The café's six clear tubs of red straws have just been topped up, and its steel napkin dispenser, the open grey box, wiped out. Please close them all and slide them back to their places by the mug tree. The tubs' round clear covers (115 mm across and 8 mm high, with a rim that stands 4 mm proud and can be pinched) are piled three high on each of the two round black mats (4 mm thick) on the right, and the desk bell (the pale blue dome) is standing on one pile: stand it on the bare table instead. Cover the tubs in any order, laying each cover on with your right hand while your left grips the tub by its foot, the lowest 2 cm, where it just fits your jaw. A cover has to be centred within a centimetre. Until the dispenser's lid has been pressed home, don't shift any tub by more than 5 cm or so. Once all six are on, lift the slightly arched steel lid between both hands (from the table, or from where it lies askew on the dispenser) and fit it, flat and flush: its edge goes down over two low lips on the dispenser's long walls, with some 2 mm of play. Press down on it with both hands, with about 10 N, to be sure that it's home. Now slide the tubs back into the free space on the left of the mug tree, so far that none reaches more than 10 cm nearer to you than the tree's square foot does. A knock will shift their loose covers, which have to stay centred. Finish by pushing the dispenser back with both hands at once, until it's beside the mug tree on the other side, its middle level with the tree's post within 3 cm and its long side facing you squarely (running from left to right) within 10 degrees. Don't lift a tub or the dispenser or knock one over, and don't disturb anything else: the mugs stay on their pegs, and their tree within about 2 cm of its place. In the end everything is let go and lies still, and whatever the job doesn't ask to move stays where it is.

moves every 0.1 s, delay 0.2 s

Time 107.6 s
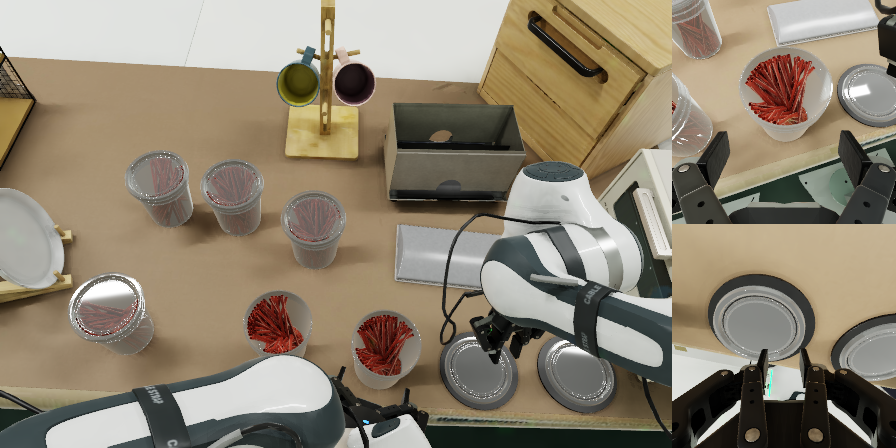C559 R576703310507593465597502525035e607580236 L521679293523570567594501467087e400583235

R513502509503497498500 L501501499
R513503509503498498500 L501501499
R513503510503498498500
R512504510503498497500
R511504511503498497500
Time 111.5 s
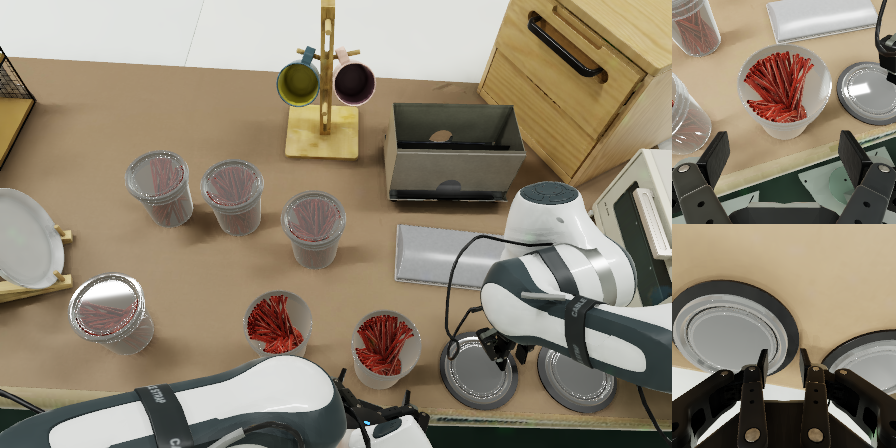C559 R582711310511594467596499529035e606580239 L522679293523571567595501467087e400583235

R498507501501501501465
R498506500501501501466
R498504500500501501482
R499504499500501501489
R499504499500501501489
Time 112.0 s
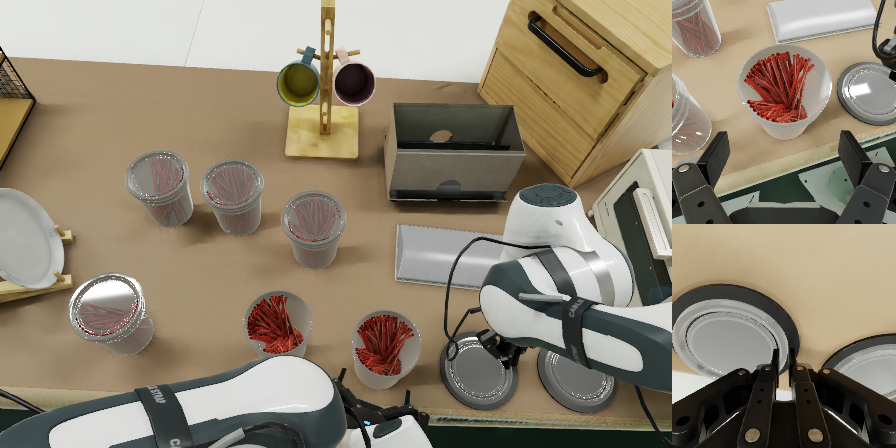C559 R581712310511594467596499529012e605580240 L522679293522571567595501467087e400583235

R499504499500501501489
R499504499
R499504499
R499504499
R499504499
R499504499
R499502500 L501504501
R498501500 L501507502
R497494500 L501517504
R496488500 L502525506
R491473501 L503534509
R487459501 L505541509
R488462499 L505533506
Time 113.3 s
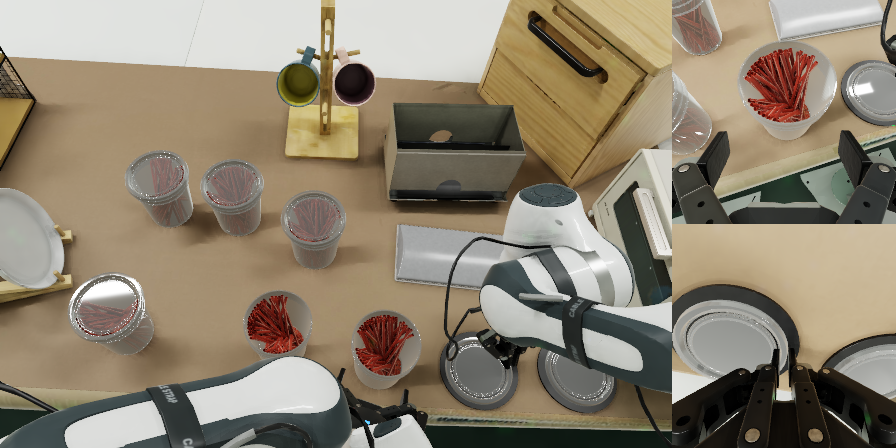C559 R581712311511594467596499529011e605580240 L521681294521571567595502468087e402583235

R485456497 L506531505498502498500
R483453495 L507528504498502497500
R480448494 L507527505499502497500
R478444495 L508528505498502497500
R477443495 L508529505498502498500
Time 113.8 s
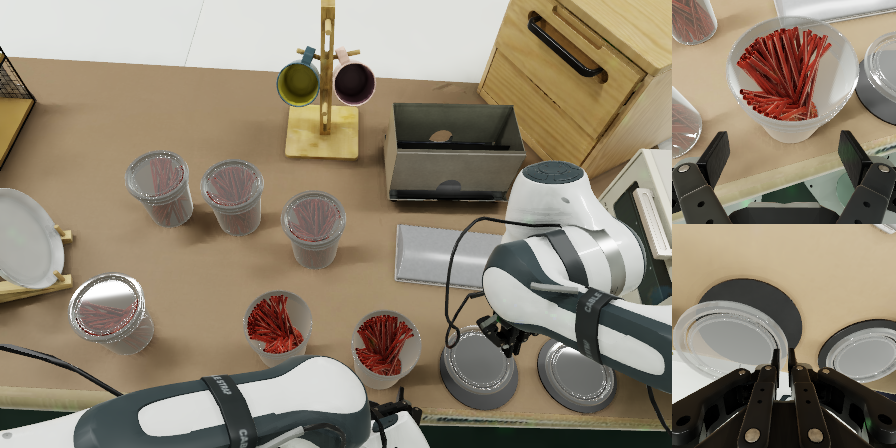C559 R578700312511594468596499529011e607580234 L521693297520570568595503469087e411582241

R477443495 L509529505498502498500
R482455494 L509524503498502498500
R480457494 L509524504498502498500
R477457494 L510525506498502498500
R477460494 L509523506498502498500
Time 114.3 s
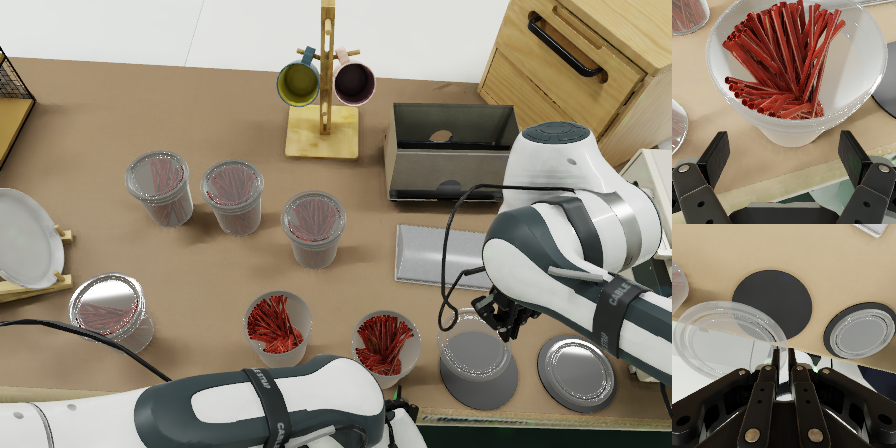C559 R572684313511595469596499529011e609581230 L522701300520570569595503469087e417583246

R471462494 L509524509498502498500
R467465494 L509524511498502498500
R462475494 L509524513498502498500
R459484496 L509524514
R458494497 L508521512
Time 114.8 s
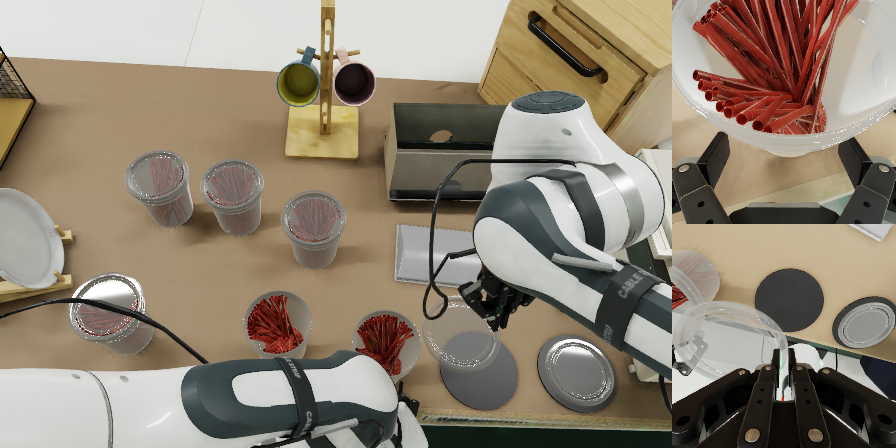C559 R563673313510595470596499529011e609581230 L524708303521570568595502469087e423584252

R458500498497500499490 L507518510
R458505499 L506514506
R460508500 L504510503
R469505500 L503507502
R474506500 L502505502
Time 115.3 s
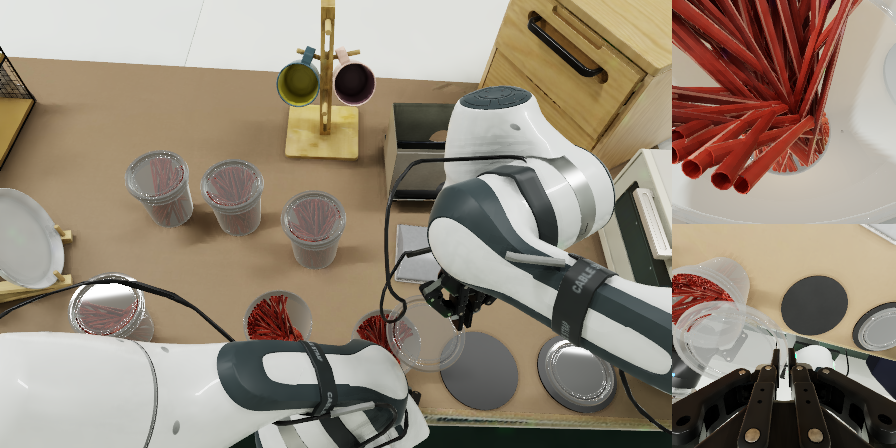C559 R551672313510595470596499529011e605580235 L526713307521571568595501469087e428585258

R478505500 L502504502
R480505500 L501504502
R483502499 L501504502
R485502499 L501504502
R486501499 L501504503
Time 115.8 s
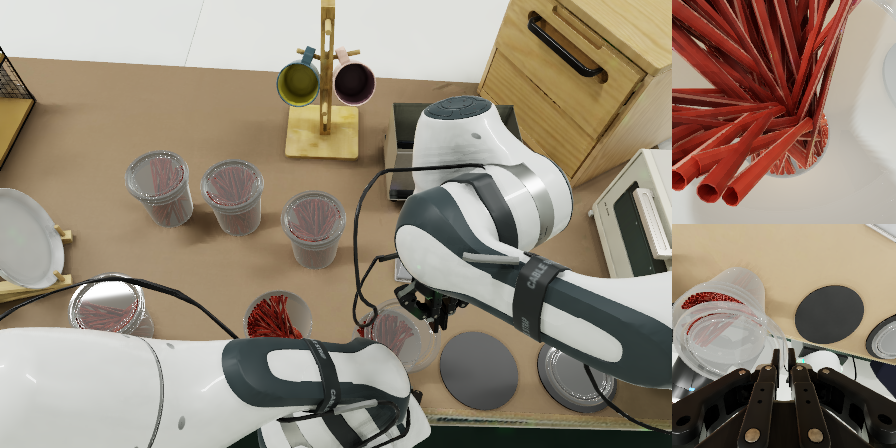C559 R543678314511594469596499529011e601580240 L527713308521571567595501469087e429586259

R486502498 L501505502
R487501498 L501504500
R489502498 L502503500
R490502497 L503502500
R491501497 L503502500
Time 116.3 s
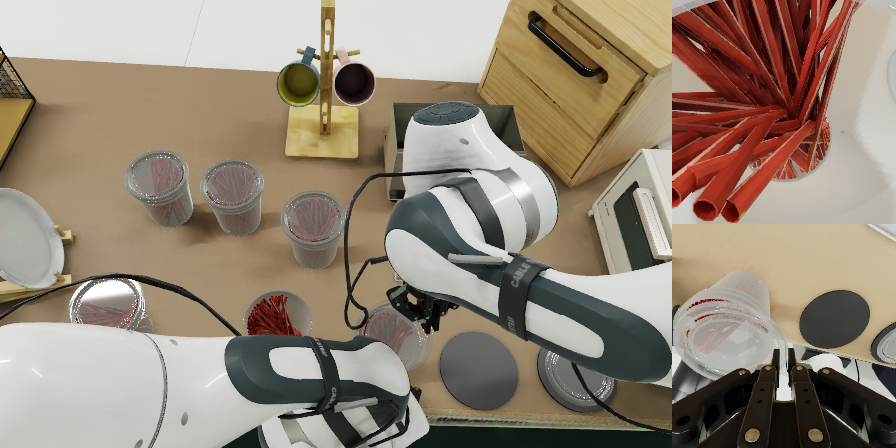C559 R541680314511594469596499529011e599579242 L526714309522570568595501469087e429586259

R492499496 L502502499
R493497496 L502502499
R493496496 L501502498
R493496496 L501502498
R493496496 L501502498
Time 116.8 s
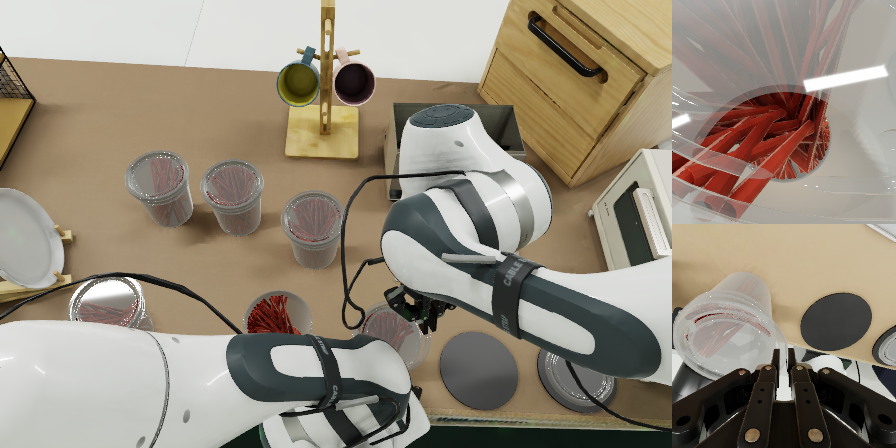C559 R541681314511594469596498529011e599579243 L527714309522570568595501469087e430586260

R494496497 L501502498
R496496498 L500501499
R498497499
R500498499
R501498499 L499500499500500500460
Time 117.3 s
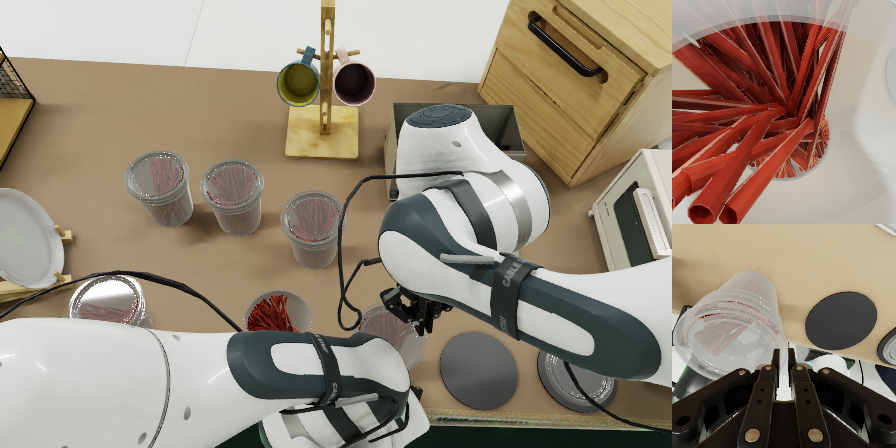C559 R539681314510594468596500529011e599579243 L527714309523571567595500468087e430586260

L499500499500500500460
L499500499500500500460
L499500500500500500460
R501499499 L499500500500500500460
L499500500500500500460
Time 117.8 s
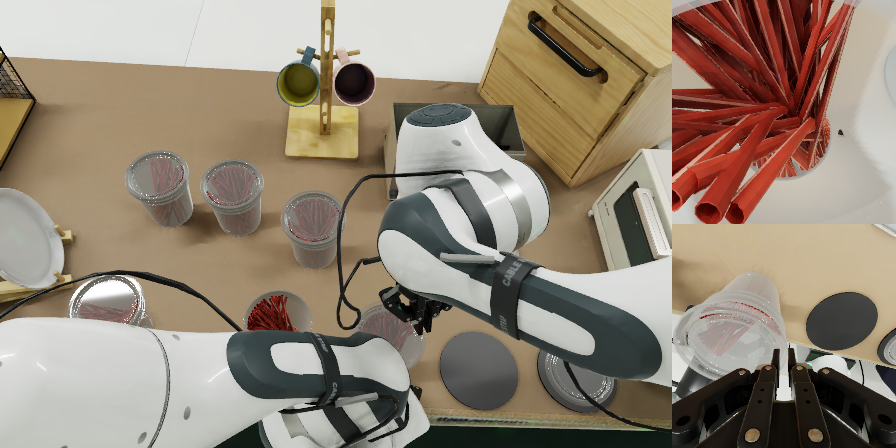C559 R539681314510594469596500529011e599579243 L527714309523571567595500467085e430586260

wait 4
R501503500
R501505500 L498500499
R501507501 L498500499
R502509501 L498500499
R502509501 L498500499
R502509501 L498500499
R501508501 L498500499
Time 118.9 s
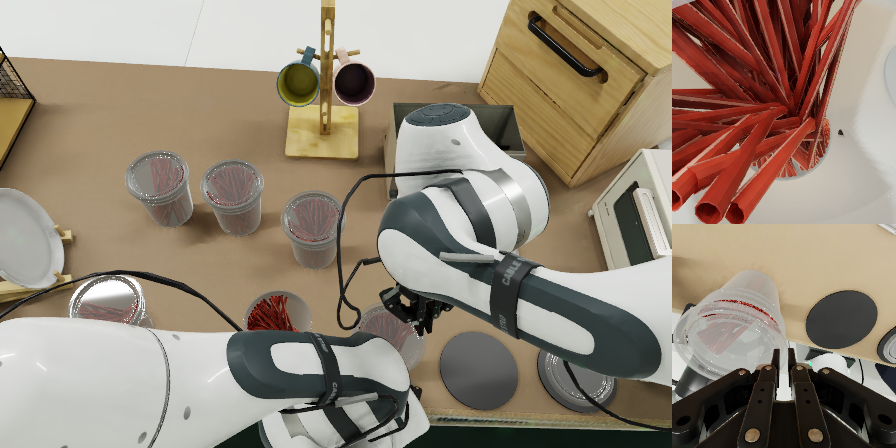C559 R539681313510594468596499529011e599579243 L527714309523571567595500467085e430586260

R501507502 L498500499
R501506502500500501514
R501506502500500501511
R501505502501500501511
R500504502
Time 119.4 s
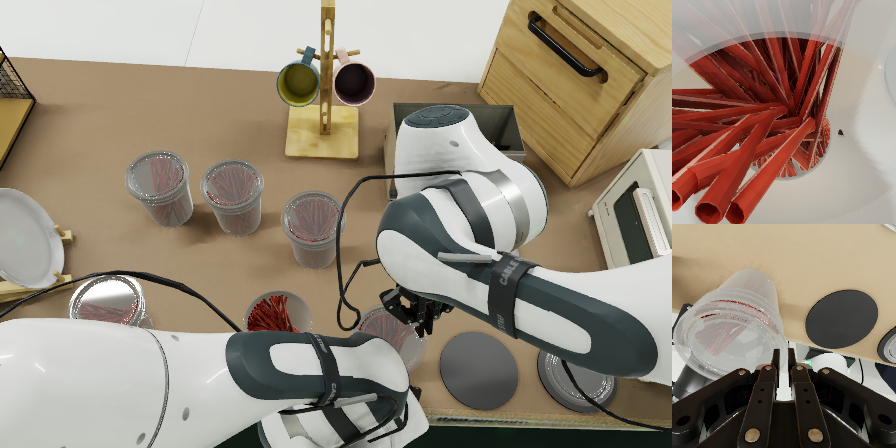C559 R539681313511594467596499529011e598579243 L527714309523571567594500467085e429586260

R500502502
R500499501
R500494501
R500489500
R502484500 L500500500500500501514
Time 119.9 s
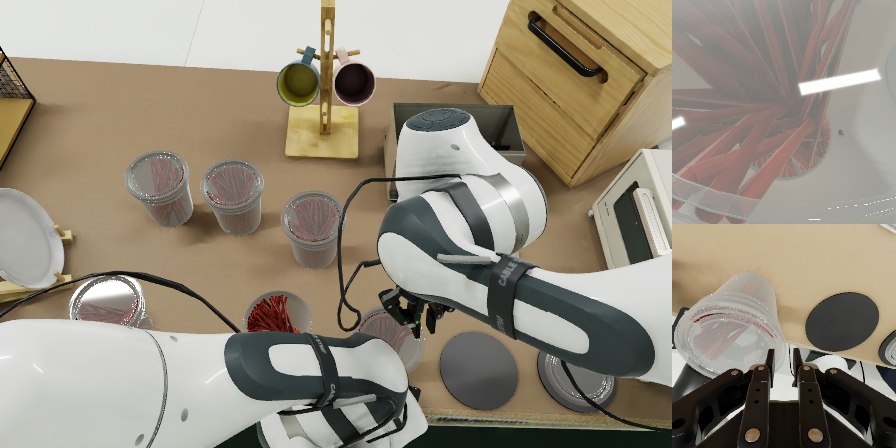C559 R539683314510594468596499528022e598579243 L527714309523571567595500467085e429586260

R504479500
R511478500499498500513
R518479499499496500513
R527486500499494499513 L502496499
R534492501500493499500 L502494498
